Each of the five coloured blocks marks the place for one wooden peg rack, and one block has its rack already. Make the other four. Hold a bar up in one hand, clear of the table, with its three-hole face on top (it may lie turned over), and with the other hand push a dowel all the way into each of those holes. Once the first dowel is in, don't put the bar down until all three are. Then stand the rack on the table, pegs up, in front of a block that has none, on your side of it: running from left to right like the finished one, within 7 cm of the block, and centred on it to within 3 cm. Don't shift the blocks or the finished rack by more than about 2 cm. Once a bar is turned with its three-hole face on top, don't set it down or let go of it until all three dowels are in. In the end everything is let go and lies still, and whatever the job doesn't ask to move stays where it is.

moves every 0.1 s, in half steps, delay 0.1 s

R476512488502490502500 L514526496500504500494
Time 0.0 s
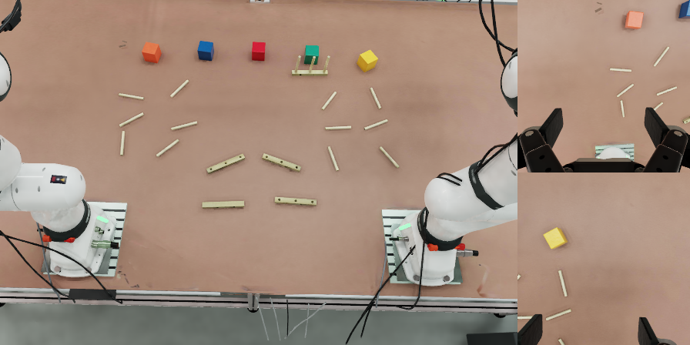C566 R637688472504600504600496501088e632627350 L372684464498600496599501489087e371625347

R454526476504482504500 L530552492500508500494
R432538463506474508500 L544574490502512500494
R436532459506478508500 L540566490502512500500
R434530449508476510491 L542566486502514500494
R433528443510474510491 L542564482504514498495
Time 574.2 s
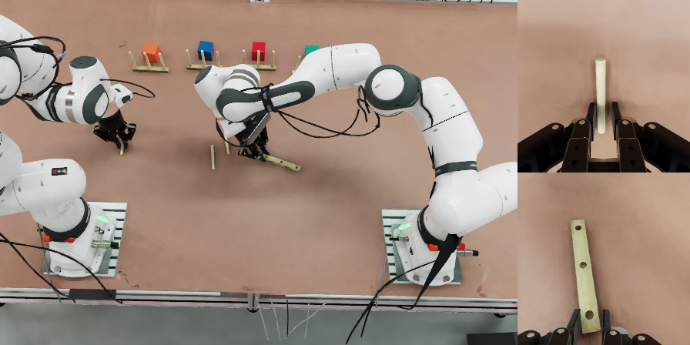C566 R509790392552579468447500415020e582694391 L389790400501598481600500507014e374626351

R502498502500500502483 L500500500500502500492
R502498502500500502483 L500500500500502500492
R500498502500500502483 L498500500500502500492
hold
hold
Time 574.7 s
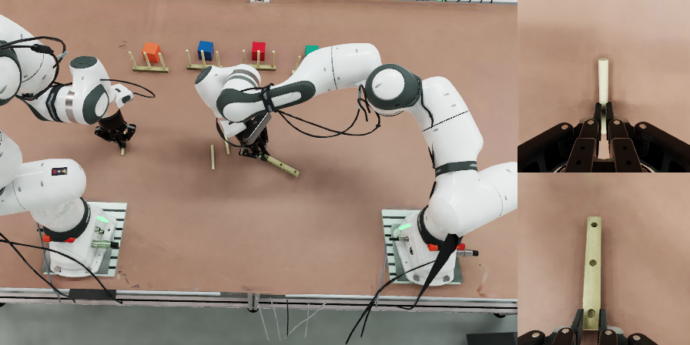C566 R510790392552579468447500415017e582694391 L389790400501598481600500507008e374626351

hold
hold
hold
hold
hold
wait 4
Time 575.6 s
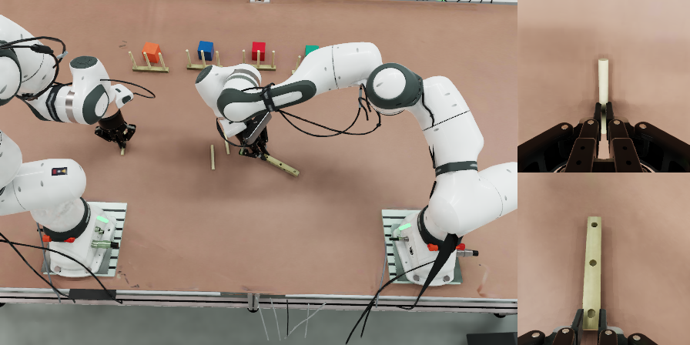C566 R509789392551580468447500415017e583693392 L389790400501598481600500506008e374626351

R500470500
R500440500
R502412500
R510400506498512498490
R516398508498524496490
R522414516496536496490
R528428520496542496490
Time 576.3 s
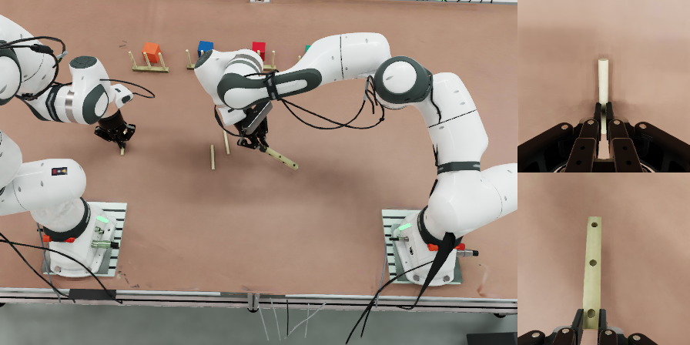C566 R508776395548581467443501418017e586687392 L388790400501598481600500506008e374626351

R528444522494548496490
R526452522494550496490
R520460518494548498490 L504470500
R512466514496546500490 L508440502498498500492
R508470510496542500490 L510412502
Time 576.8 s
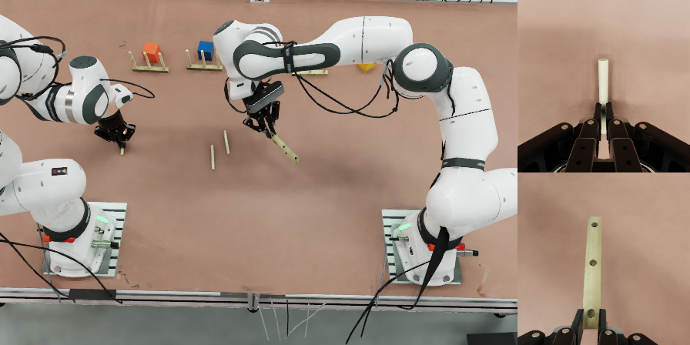C566 R513767401539580455424501436017e595682396 L388790400501598481600500506008e374626351

R508470510496540500490 L532396510492494494492
R506468510496540500490e546466506 L554390515488494490492
R506468512496538502490e544464502 L570398517484492488492
R508468516498538500490 L586408519478492484492
R510470520500536500490 L594418521474490480492
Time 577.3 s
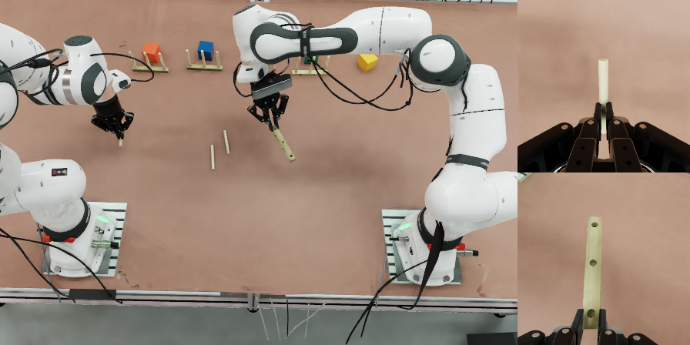C566 R516762404525579445409500459017e605678400 L392775402504597474600498508008e377624339

R510472520500538498490 L602424523472488478492
R506478512498528500490 L584446519478488482492
R506478512498528500490 L588450519476488480492
R502474514498530500490 L596450517472486480492
R502470516498536500490 L606442519468484478492
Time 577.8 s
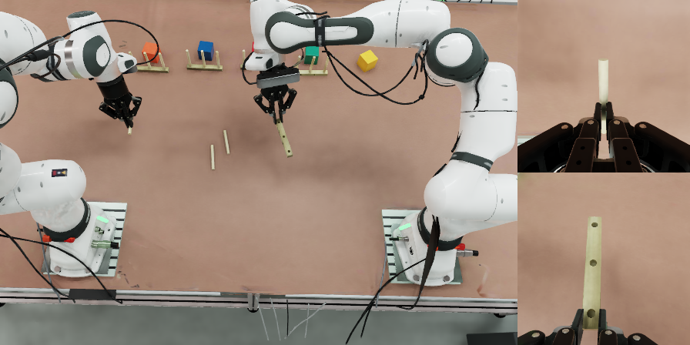C566 R519759408514580441403500477017e613674400 L402764406514592463599490513008e377624340

R500472512498528502490 L590452519474486482492
R502468514498528502490e530466490 L594450521472486482492
R502466516498530502490e532462486 L600444519470486482492
R500464520498534502490 L610434521466486480492
R502470518500526502490 L592446519474488484492
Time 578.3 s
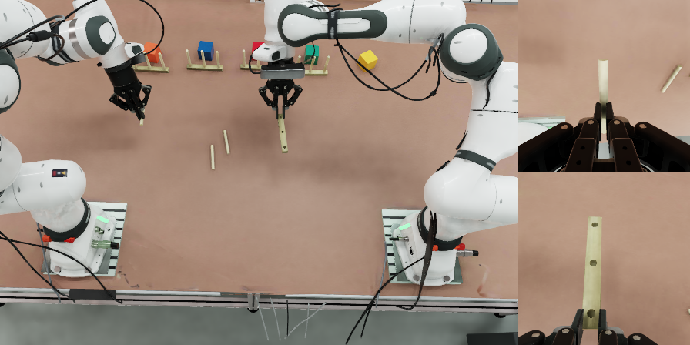C566 R520755411503579439400500495017e620670400 L413757409524584452597484520008e375626348

R504470520500528500490 L594444521472488482492
R502470520498532500490 L598440521470486480492
R500466522498536502490 L608430521466486478492
R498468518498528502490 L590442519474488484492
R500466518500528502490 L594440521472490484492
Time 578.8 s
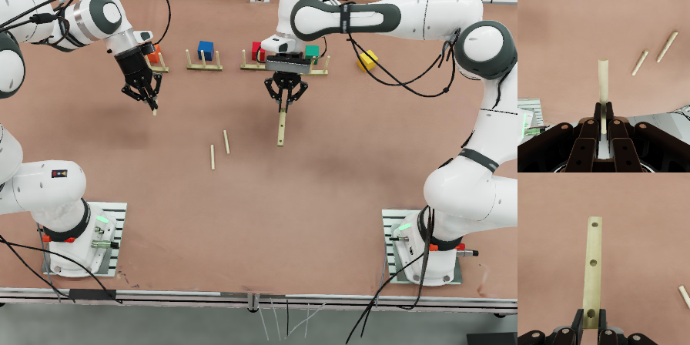C566 R522753415493579440401501513017e627665398 L425748413535574442593478528008e374628357

R498462520500530502490 L598434519470488482492
R496458522500536504490 L610424521466488478492
R496462518498528504490e520460474 L590438517472490482492
R500462520498528504490e520458472 L592436519472490482492
R500462524500530502490 L596430519468490482492
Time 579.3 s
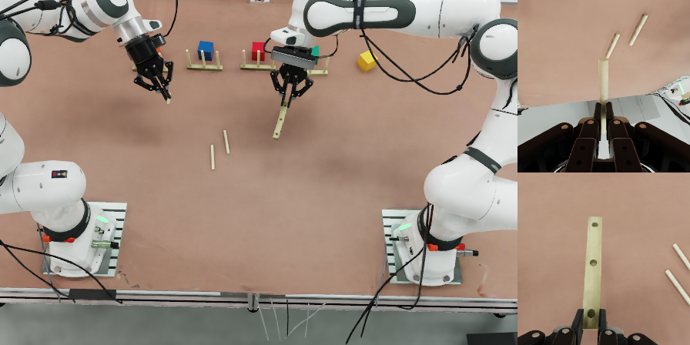C566 R524749418482579441405501530017e633661396 L436741416544563436590475537008e373632365

R500460530502534500490 L608420521466490480492
R500466526502526500490 L590432517472492484492
R500462526502528502490 L592432519472492482492
R498458526502532502490 L598426519470492482492
R496454530502536504490 L606416521466490478492
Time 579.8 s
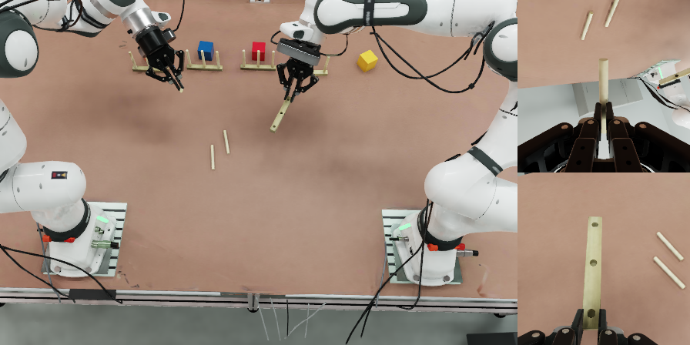C566 R526747421473579445411501545017e637656392 L447733420553549431585473545008e373636372

R496460524502528504490 L588428515472494482492
R498458526500528504490 L590428517472494482492
R498456528500530502490 L594422519468494480492
R496452532500534504490e504454456 L604412521466492478492
R494456528502526504490e500460462 L586426515472496482492
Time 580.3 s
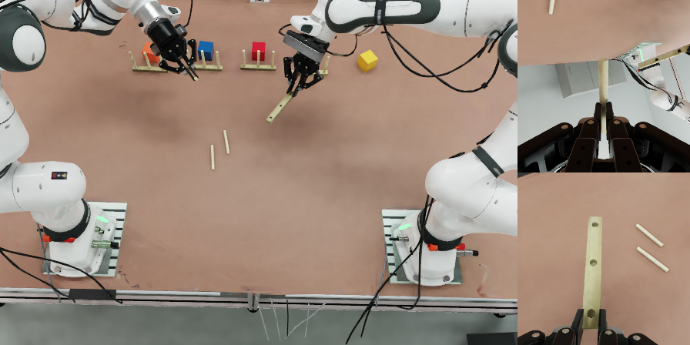C566 R528744424463579450421502561017e642651388 L459725424561534429579472554008e373640379

R496454530504528502490 L586424517472496482492
R496454532504530500490 L590418519468494480492
R496450534504534502490 L598408521466494478492
R498448534504534502490 L598410521466494478492
R498450532504532502490 L590414519468496480492
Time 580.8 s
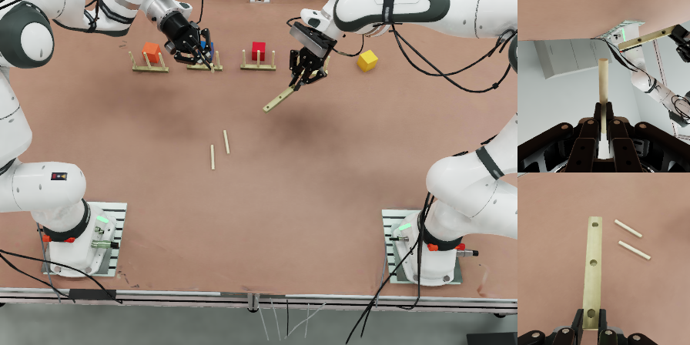C566 R529741428455579458433502574017e644646382 L471716428567518429573473562008e374645385

R496452530504528502490 L580422515472496480492
R492456526504522502490 L564430511476498484492
R490458524504518504490 L556434509480500484492
R486458524504514504490 L548436506482500486492
R486458524504514504490 L546438506482500488492
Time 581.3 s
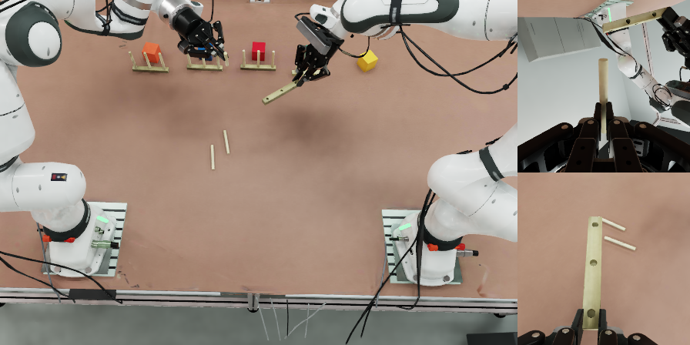C566 R532739430450579464444502583017e646642377 L480710431571506430569475568008e376650389

R484458524504512504490 L544440504484500488492
R484456524504512504490 L542442502484500488492
R482458522504510504490 L538446500486502488492
R482458524504510504490 L538446502486502490492
R482458524504508504490 L538446502486502490492
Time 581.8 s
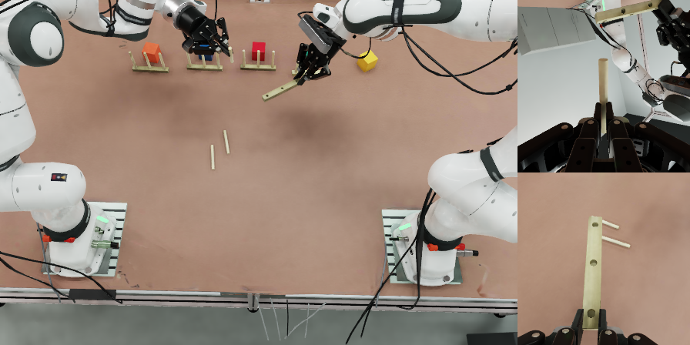C566 R532738431449579467449502586017e646641375 L483708432572501431567476570008e376651390

R482458522504508506490 L536446502486502490492
R482458522504506506490e482484482 L532450500488502490492
R482458520504504506490e482484484 L528452498490502490492
R482460520504504504490 L526454498490502492492
R482460522506502504490 L526454496490502492492
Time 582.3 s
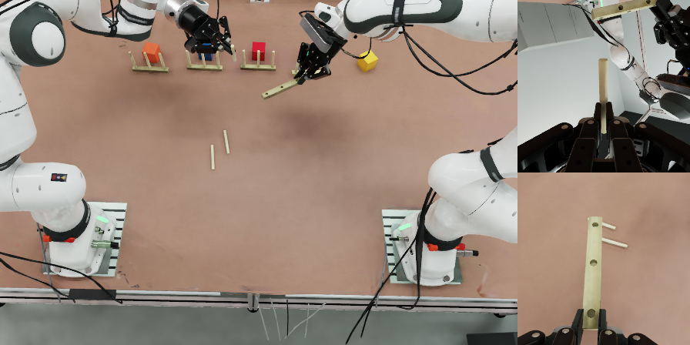C566 R532738431448579468451503587017e646640374 L485706432573499431567477571008e377652391

R482462522506500504490 L526454496490502492492
R482462522506500504490 L526454496490502492492
R482462522506500506490 L526456496490504492492
R482462522506500506490 L524456496490504492492
R482462522506500506490 L522464496492504494492
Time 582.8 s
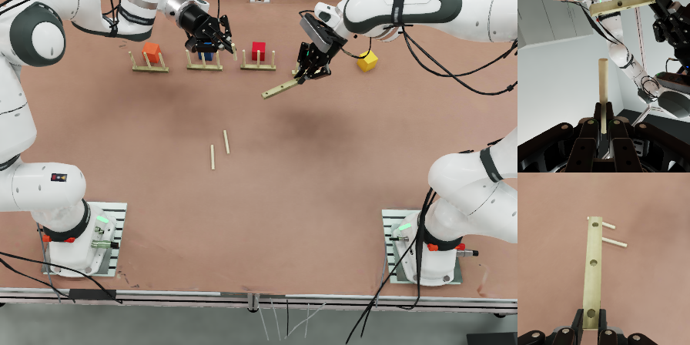C566 R533737431448579468452503587017e645639374 L486705432573498431566477571008e377652391

R482462522506500506490 L516470498494502494492
R482462522506500506490 L514472500494502494492
R484464520506500504490 L514472500494502494492
R486470516 L514472500494502494492
R490480510 L514472498494502494492
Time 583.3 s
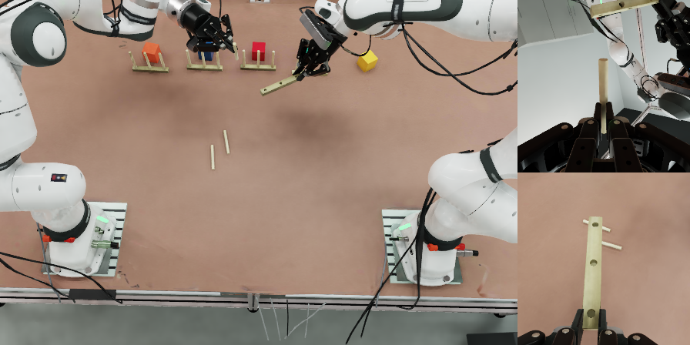C566 R531735433446579470452501588017e644638373 L486704432572497431567477571008e377652391

R492488504 L514472498494502494492
R492492502 L512478498496502496492
R492492502 L510482498
R492492502 L508482498
R492492502 L508482498
R492492502 L508482498
R492492502 L508482498
R492492502 L508482498
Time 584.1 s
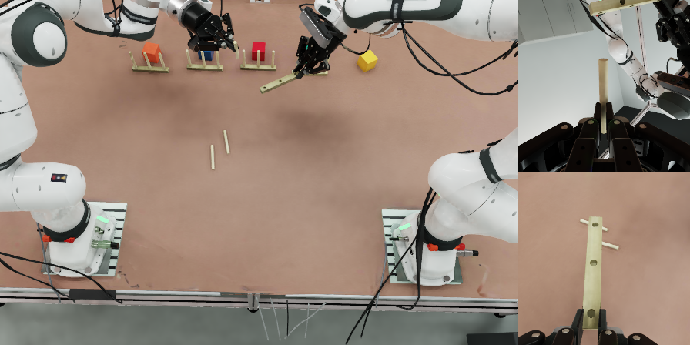C566 R531734434447580472453500588017e643638372 L487703432572495431566477571008e377652391

R494494500 L508486500
R496498500 L506492500
L504496500
hold
hold
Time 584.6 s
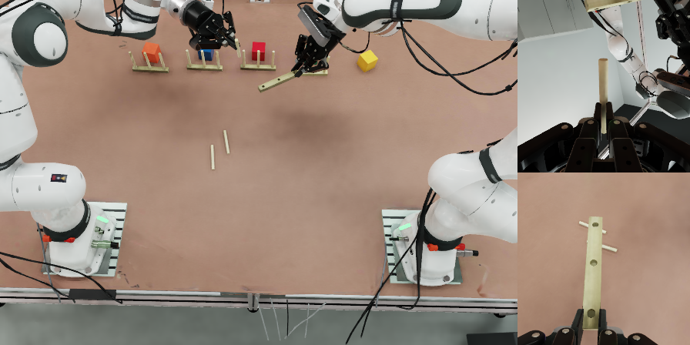C566 R530732434446579472452499588017e643638372 L488701432572494431567477571008e378652391

hold
hold
hold
hold
hold
hold
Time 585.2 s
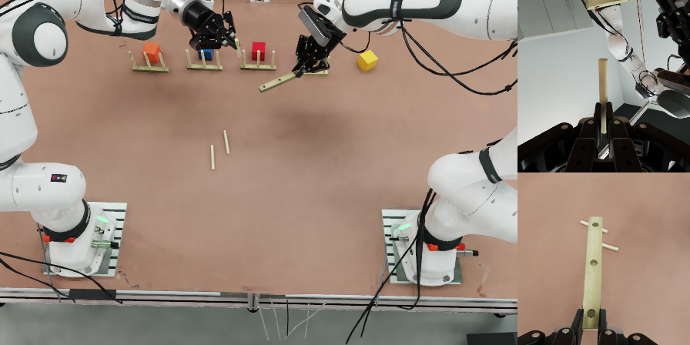C566 R530733434447580471452500588017e643638372 L488701432572494431567477571008e378653391

L518504486
L536510472
L552514461
L562520453500498502492
L564524451
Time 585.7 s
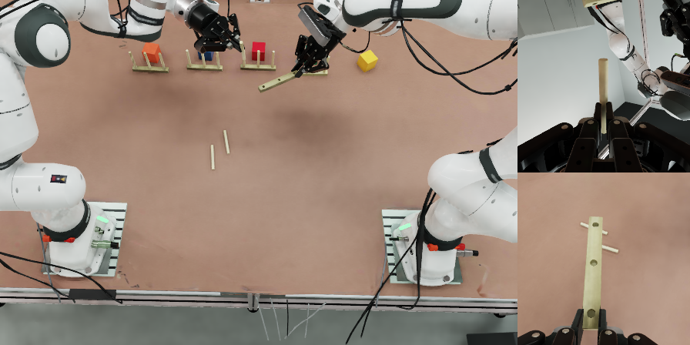C566 R530733434446579470452500588017e643638373 L493701429571492430568477570008e380653391

L562526451502496504492
L554526455502494504492
L548526458504494504492
L530524470504494502492
L518526478506496502492
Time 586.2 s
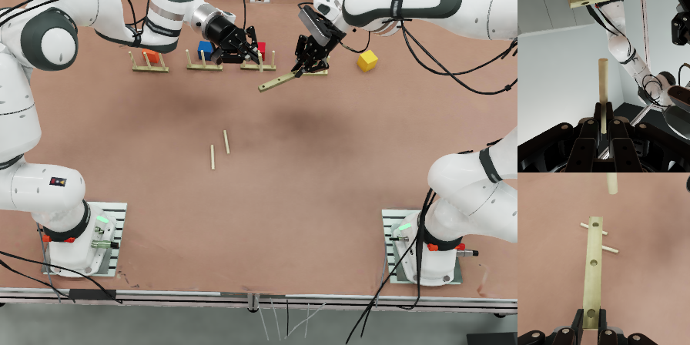C566 R530733434446579470452500588017e643638373 L504703421570492429568480570008e384653390

L510530484506496502492
L506534488506494500492
L506538490506494500492
L504540492506494500492
L502538494506496500492
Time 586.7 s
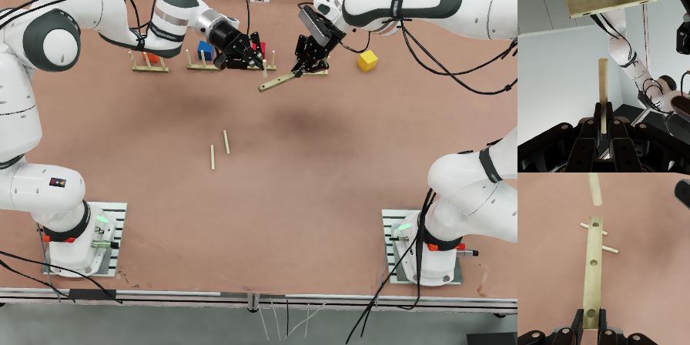C566 R530733434446579470452500588017e643638373 L507706419571492430568481571008e385653390

L500534494508496500492
L500534494508496498492
L498536494508496500492
L498536494508496500492
L498532494510496500492
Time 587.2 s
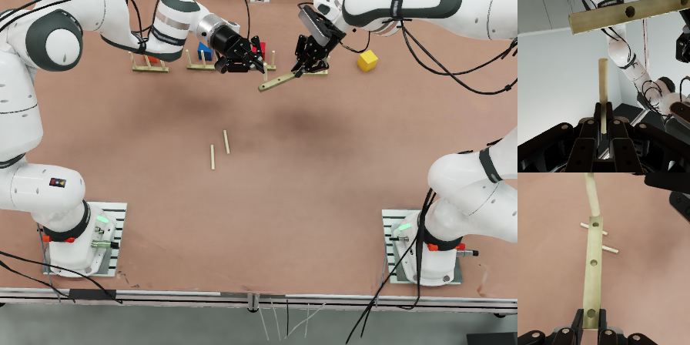C566 R530733434446579470452500588017e643638373 L507709419571491430568482571007e386655392

L498526494510498500492
L496522494510498500492
L496520494510498502492
L496520494510498502492
L496520494510498502492
L496520494510498502492
L496520494510498502492
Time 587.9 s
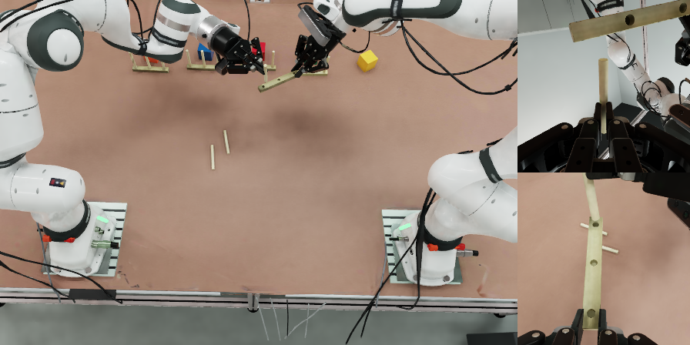C566 R530733434446579470452500588017e643638373 L507710419571491430567481571007e386656392

L496518494508498502492
L494514492508498502492
L494510492
L494504492
L492502494
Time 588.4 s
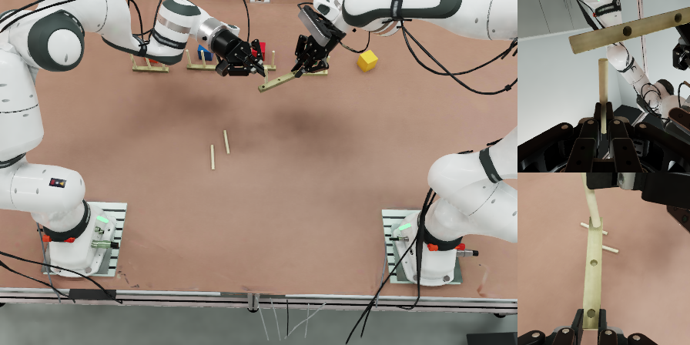C566 R530733434446579470452500588017e643638373 L508712419572492431566479572007e386656392

L492500494
L492500494
L494500494
L494500494
L494500494
L494502494
L494502494
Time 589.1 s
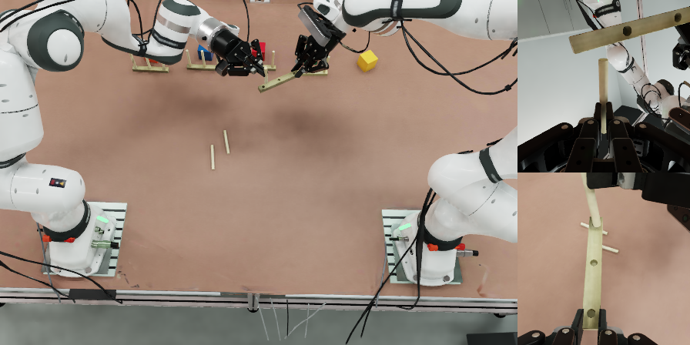C566 R530733434446579470452500588017e643638373 L507712419572493431566479572007e386655392

L494502494
L496500494
L498500496
hold
hold
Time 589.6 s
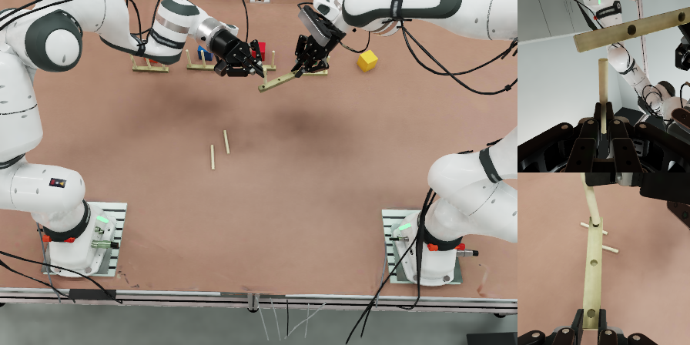C566 R530733434446579470452500588017e643638373 L507712418572494431566479572007e386654391

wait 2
L498504500
L498506500
L496508500
L496510500
L498510502
L498512502
L500510502
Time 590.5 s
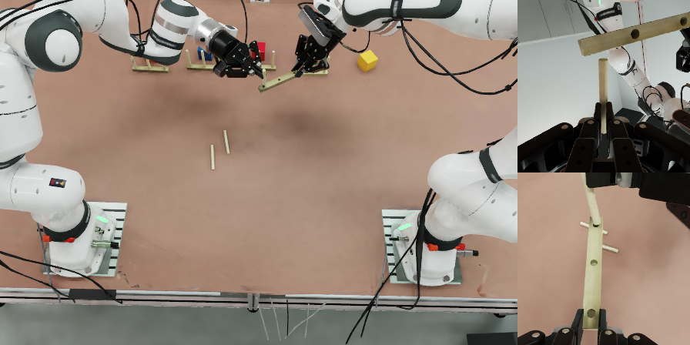C566 R530733434446579471452500588017e643638372 L506713418573495431566479572007e386654391

L500510500
L500508500
L502508500
L502508502
L502510502
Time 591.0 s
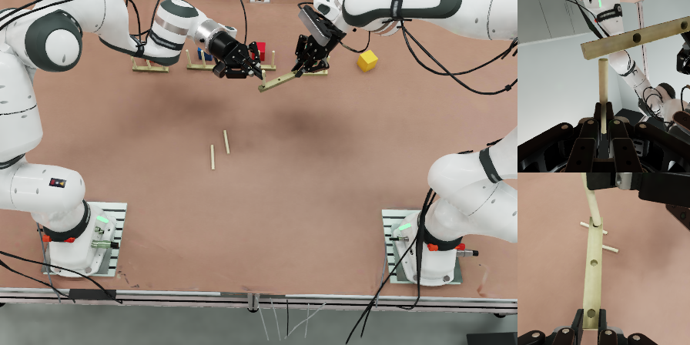C566 R530733434446579471452500588017e643638372 L506714418573495432566479572007e386654391

L502508502
L502508502
L502508500
L502506500
L504506502
L504506502
L504506500
L502506500
L502506498
L502506498
L502506498
L502504498
L502504498
L500504496
L500506496
L500506494
L500504496
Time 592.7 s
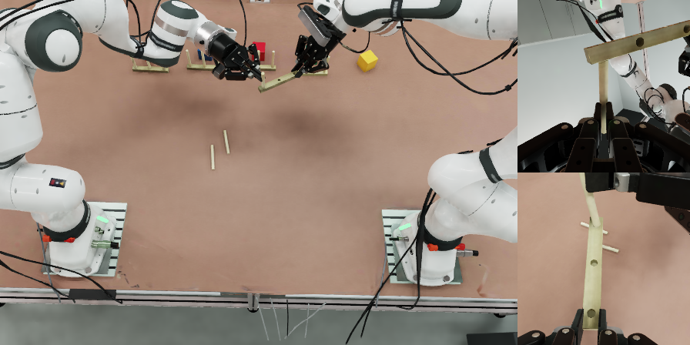C566 R530733434446579470452500588017e643638372 L506715417572495431566478572007e386654391

L500504496
L500504498
L500504498
L500504498
L500504498
L500504498
L500504498
L500502498
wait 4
L502502502492500500492
L502500506486500502492
L504498510478500504492
L504494516472498504492
R502498504 L504490520468498506492
R502498504 L504488522468498504492
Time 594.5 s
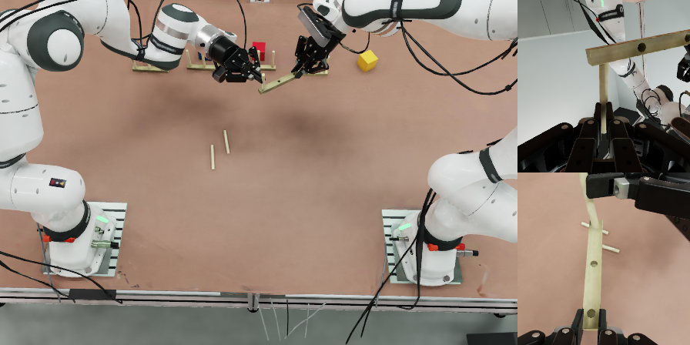C566 R530733433446579470452500588017e643638372 L506717417573492432566484573008e386655392

R500498502 L502486522466500504492
L502484522466500504492
L500484520472500502492
L500484516480502500492
L500482514486502498492
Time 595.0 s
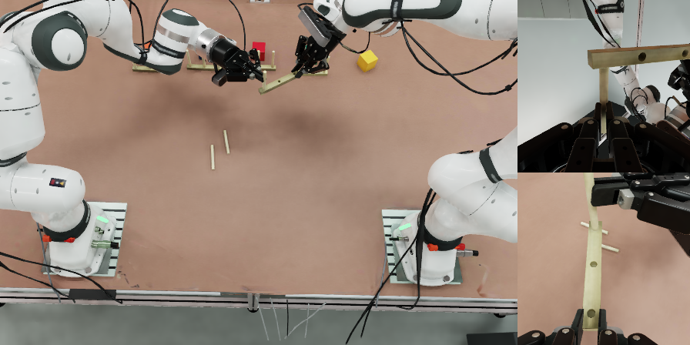C566 R530733434446579471452500588017e643638372 L507718419575486435565496576008e386658394

L500480512488502498492
L500480512490502498492
L500482512490502498492
L500482512490502498492
L500484512490502498492
L500484512490502498492
L500484512490502498492
L500484512490502498492
L500484510490502498492
L500484510492502498492
L500484510492502498492
L500484510492502498492
L500482510492502498492
L500482510492502498492
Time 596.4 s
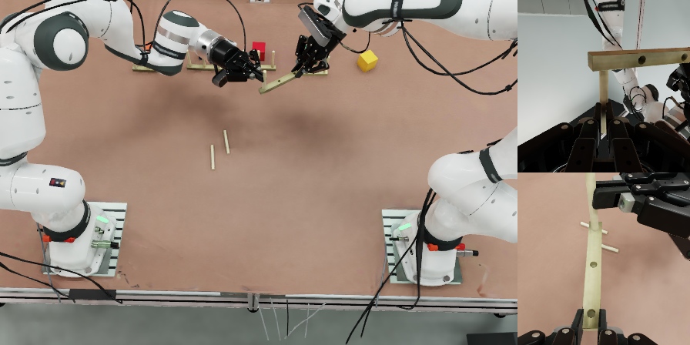C566 R530733434446579471452500588017e643638372 L507719419574485435566498576008e386660395

L500484510492500498492
L500484510494500498492
L500484510494500498492
L500484510494500498492
L500484510494500498516
L500484510494500498516
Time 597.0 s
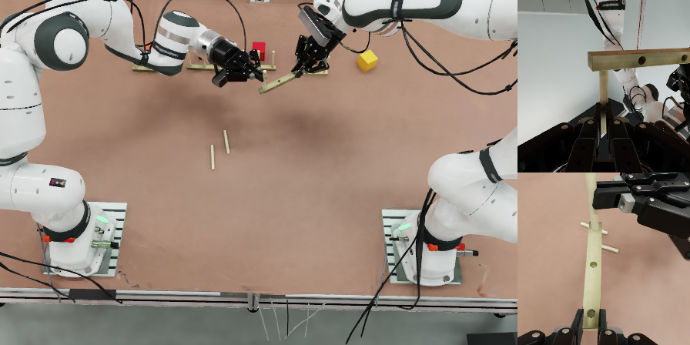C566 R530733434446579471452500588017e643638372 L507719420574484435566498575008e386660395

L500484510494500498516
L500484512494500498508
R498502496 L500486514
R498502494 L500490516
R498502494 L480498530
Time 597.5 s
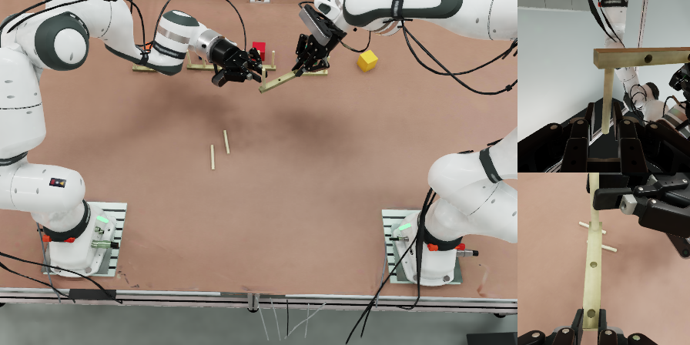C566 R530733434446579471452499588017e644638372 L506718420573482434567500575023e385661396

R498502494 L460504548
R498502494 L435508557
R498502494 L419514561
R498502494 L422516549
R498502494 L424524535510504506500
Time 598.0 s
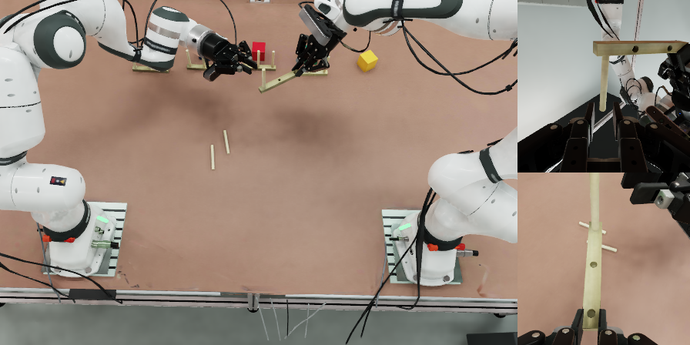C566 R530733434446579471452499588017e644638372 L497718428575480437565501576023e382662398

R498502494 L428530523516508510500
R498502494 L444538503528512516500
R500502496 L456542488536514518500
R500502496 L472546474544514522500
L482548462550514524500
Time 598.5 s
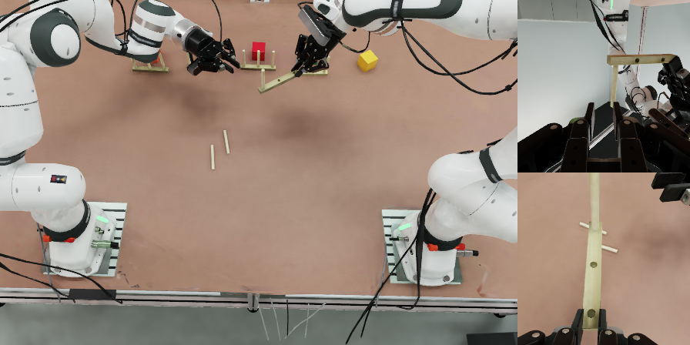C566 R530733434446579471452499588017e643638372 L485725431573490432568499573023e379663398

L488552458556514529500
L490556452558516531500
L486558450560516531500
L482558450560516531500
L476560452560514529505
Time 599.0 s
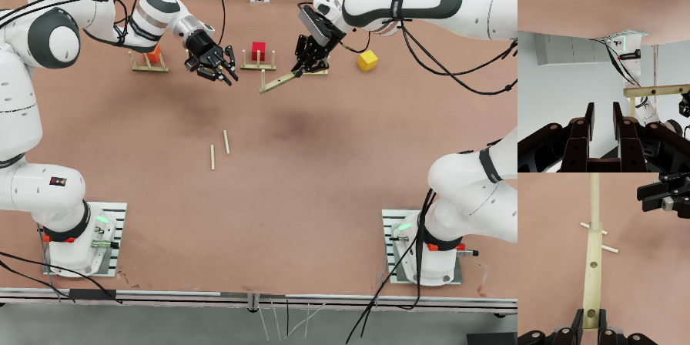C566 R530733434446579471452500588017e643638372 L485733425565519426576492565023e382656393

L472558454560514529505
L470558454560516529506
L468556456560516529500
L468554458558518527500
L466554458558518527500
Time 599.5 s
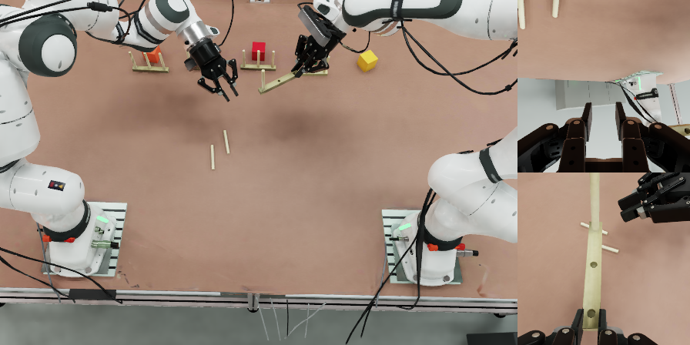C566 R530733434446579471452500588017e643638372 L484744418553550432583488555029e387645382

L464552460558518527500
L462552462558518527500
L462548464558518527500
L462546466558518527500
L462544468558518529500
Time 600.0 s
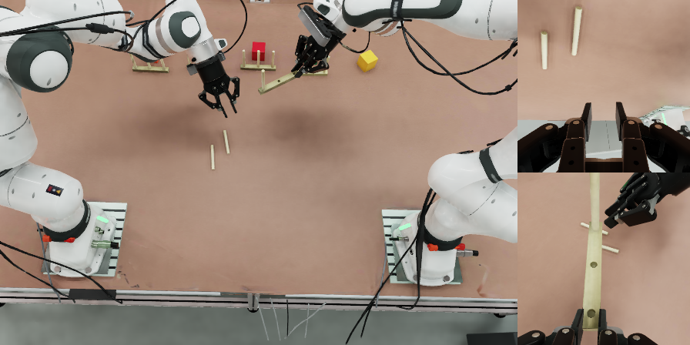C566 R530733434446579471452500588017e643638372 L482755410537576446590487542030e390638371

L462542470558516529500
L464538470556516529500
L466536470556516529500
L466532474552514525505
L470524480548512520505
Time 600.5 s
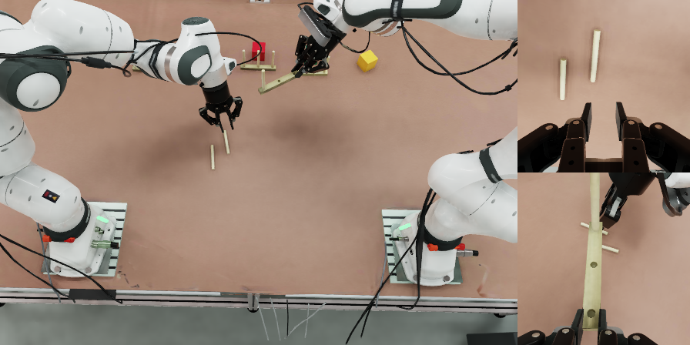C566 R530733434446579471452500588017e643638372 L479766403517593468595493529030e394634361

L472516486542512516505
L474504498532508510500
L478498502526508508500
L480496504524508508500
L482496504526508508500
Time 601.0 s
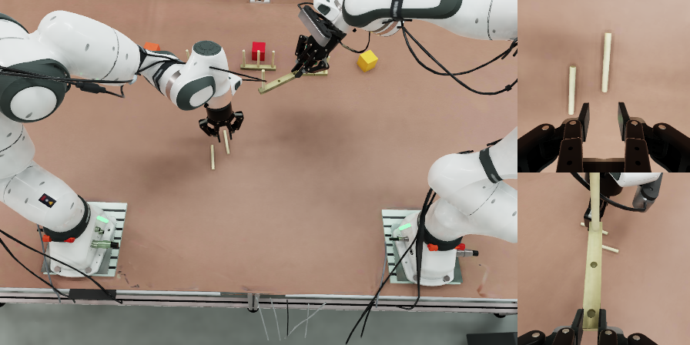C566 R530733434446579471452500588017e643638372 L476772399506599484597498523034e396632356

L486496500526506506500
L488498496526508506500
L488496496524508506500
L488492500520506504500
L490486504516504500500
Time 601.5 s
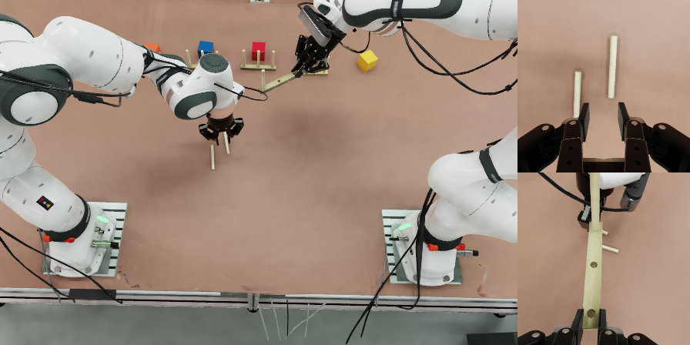C566 R530733434446579471452500588017e643638372 L475775398499600493598502520034e397632355

L492482508512504498500
L492482510512504498500
L492480510512504498500
L492480510510504498500
L492480508510504498500
